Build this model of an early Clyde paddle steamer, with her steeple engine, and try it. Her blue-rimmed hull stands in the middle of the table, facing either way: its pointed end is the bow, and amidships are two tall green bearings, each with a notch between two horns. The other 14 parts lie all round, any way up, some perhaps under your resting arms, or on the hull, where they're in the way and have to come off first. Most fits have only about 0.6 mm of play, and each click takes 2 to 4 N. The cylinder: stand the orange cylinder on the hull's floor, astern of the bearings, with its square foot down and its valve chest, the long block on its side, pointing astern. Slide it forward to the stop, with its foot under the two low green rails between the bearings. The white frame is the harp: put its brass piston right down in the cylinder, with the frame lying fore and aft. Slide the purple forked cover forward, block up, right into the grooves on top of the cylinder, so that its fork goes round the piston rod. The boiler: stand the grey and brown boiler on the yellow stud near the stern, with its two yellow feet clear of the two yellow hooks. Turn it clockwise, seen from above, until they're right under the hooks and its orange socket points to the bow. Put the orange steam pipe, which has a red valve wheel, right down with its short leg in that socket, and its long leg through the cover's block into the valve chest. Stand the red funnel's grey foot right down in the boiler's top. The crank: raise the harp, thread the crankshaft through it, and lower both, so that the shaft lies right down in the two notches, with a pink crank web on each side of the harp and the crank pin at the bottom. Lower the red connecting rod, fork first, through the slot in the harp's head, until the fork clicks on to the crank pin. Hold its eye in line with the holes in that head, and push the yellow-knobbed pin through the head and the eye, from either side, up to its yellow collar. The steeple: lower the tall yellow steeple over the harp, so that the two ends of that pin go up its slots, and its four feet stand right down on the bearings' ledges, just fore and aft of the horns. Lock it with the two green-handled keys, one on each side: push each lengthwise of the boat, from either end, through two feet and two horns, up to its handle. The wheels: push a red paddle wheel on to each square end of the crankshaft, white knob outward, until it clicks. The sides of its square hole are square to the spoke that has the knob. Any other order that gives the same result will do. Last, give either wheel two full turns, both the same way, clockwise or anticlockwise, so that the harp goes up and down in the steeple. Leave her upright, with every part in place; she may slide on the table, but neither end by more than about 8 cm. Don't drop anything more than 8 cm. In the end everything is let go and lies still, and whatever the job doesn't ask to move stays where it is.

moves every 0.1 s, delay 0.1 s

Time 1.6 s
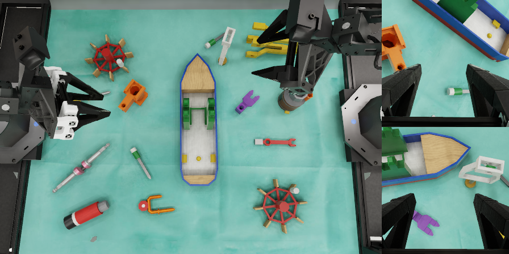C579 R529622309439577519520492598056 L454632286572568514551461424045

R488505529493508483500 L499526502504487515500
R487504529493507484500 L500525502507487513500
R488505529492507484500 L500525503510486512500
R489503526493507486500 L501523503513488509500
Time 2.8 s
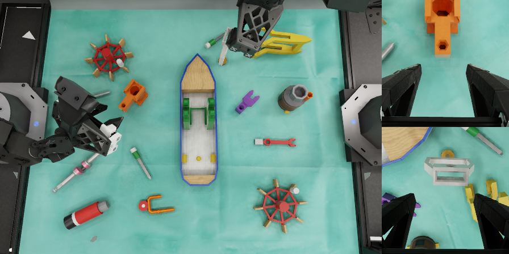C579 R523632325478597509532498595056 L452655287540575553582496443045

R498488506 L503500500505499499500
R498487505501501503500 L502502501506499499500
R499488505 L502500500505499499500
R498488504501501503500 L503497500503500499500
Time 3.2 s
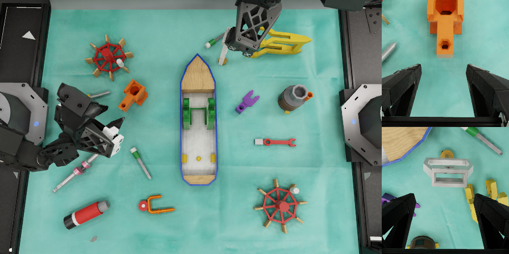C579 R523632325479597509532498595056 L451657287539572558583500445045

R499488504 L503495500
R499489504 L503495500
R499491502 L503495500
R499493500 L502496500
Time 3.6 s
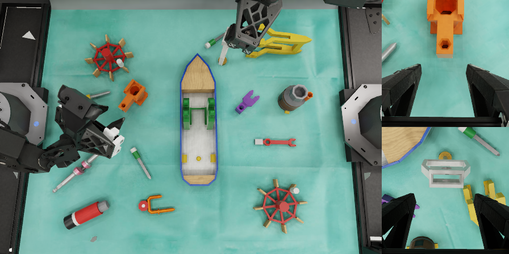C579 R522631326478597510533498594056 L452657287539571559584500445045

R500495500 L502496500
R500498500 L502497499
L502498500
L501498500
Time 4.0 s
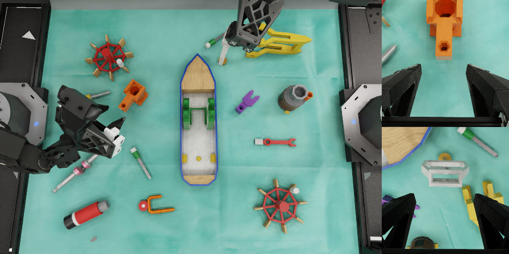C579 R522630326477597510533498594056 L452656287539571559583500445045

hold
hold
hold
hold
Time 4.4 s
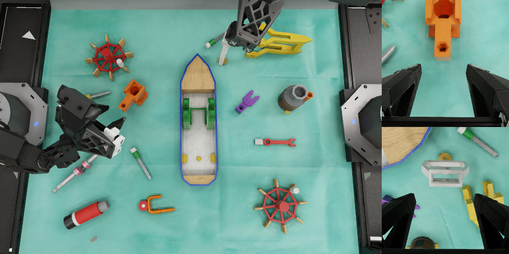C579 R522630326477597510533498594056 L452656287540570559583499445045

R499504500 L500502501
R499507501 L501504503
R497515501499501500500 L503509507
R497523501 L503513510500501501500
R499524501 L502512511
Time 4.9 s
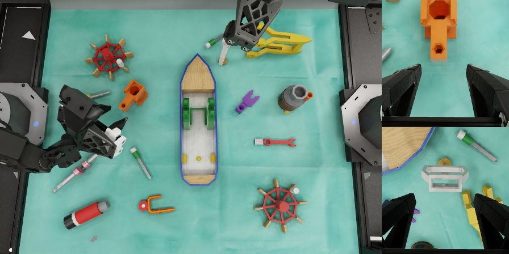C579 R520631327474596511534499594056 L454657288541570558582498443045

R500523500 L501513511
R501522500 L500513511
R500521499 L499513511
R501519499 L498511510
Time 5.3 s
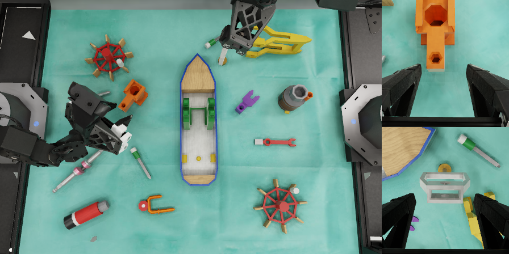C579 R519635327474596511534499594056 L456660290542570557582498443045

R502516499 L498510509
R503514498 L498510509
R503513498 L498510510
R503513498 L497509508
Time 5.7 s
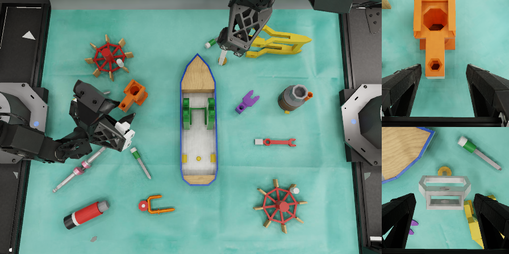C579 R519637328474596511534499594056 L457662292542570557582498442045

R504512498498500497500 L497507507
R504511498 L496507506
R504510498 L496506506
R504510499 L496505505
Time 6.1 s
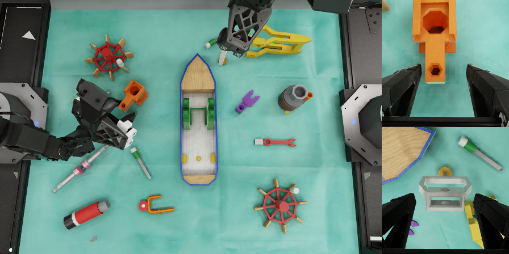C579 R519638328475596510534499594056 L458663293542570557582499442045

R503508498 L495504505
R503505499 L495504504
R501502499 L495504504
L495504504
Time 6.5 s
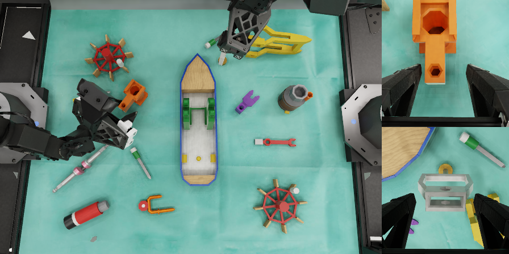C579 R520640327476597509534500594056 L458664293542570558582499442045

L496503504
L497502502
L498501501
hold
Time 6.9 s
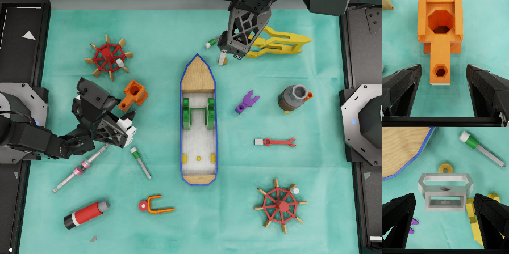C579 R520640327476597509534500594056 L457664294541571558582500443045

hold
hold
R500500500500500501468 L499500500500500500462
R500500500500500501468 L499500500500500500462
R500500501500500500481 L500500500500500500477
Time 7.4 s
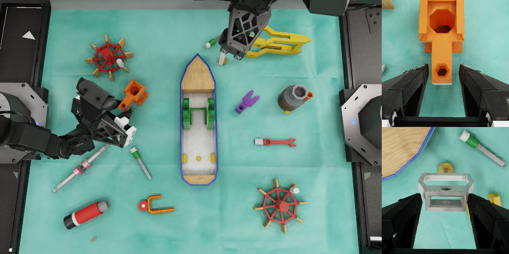C579 R520640327477597509534500594041 L456665294540571558582500443024

R500499500501500500485 L501499500500500500491
R500500500501500500485 L501499500500500500491
R500499500500499500485 L501499500500500500490
hold
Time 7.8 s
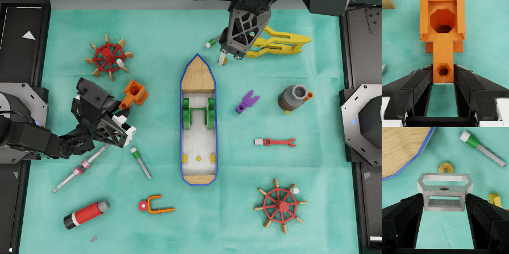C579 R520640327476597509534500594039 L456665294540571558582500443018

hold
L501495499
L501490500
L502476499
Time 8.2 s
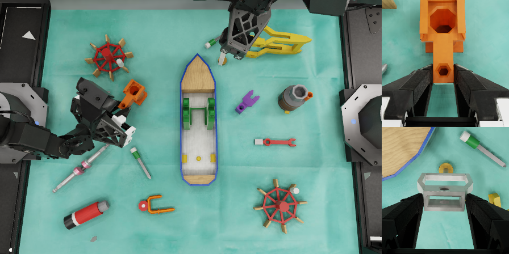C579 R520640327476597509534500594039 L456664294539571558582501443018

L504463499
L505470499500500497490
L504469499499499497490
L504463499
